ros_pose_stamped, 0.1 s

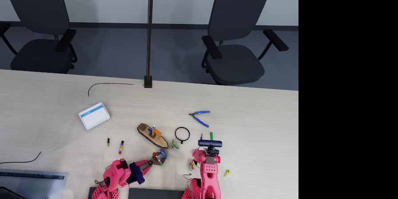R 135 -200 112, 33 -2 -94, 50 85 16, 11. L 123 15 18, 51 -74 -43, -83 -56 0, 19. Camera -105 24 878, 57 0 -82, 4 -100 3
right_pose: {position: {x: 0.1346, y: -0.1996, z: 0.1116}, orientation: {x: 0.269, y: 0.948, z: 0.037, w: 0.164}}
right_gripper: {position: 0.0110}
left_pose: {position: {x: 0.1226, y: 0.0153, z: 0.0181}, orientation: {x: 0.747, y: -0.395, z: 0.473, w: 0.248}}
left_gripper: {position: 0.0193}

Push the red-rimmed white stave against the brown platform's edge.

right_pose: {position: {x: 0.1353, y: -0.1979, z: 0.0994}, orientation: {x: 0.270, y: 0.952, z: 0.032, w: 0.142}}
right_gripper: {position: 0.0174}
left_pose: {position: {x: 0.1197, y: 0.0150, z: 0.0167}, orientation: {x: 0.748, y: -0.394, z: 0.473, w: 0.248}}
left_gripper: {position: 0.0000}
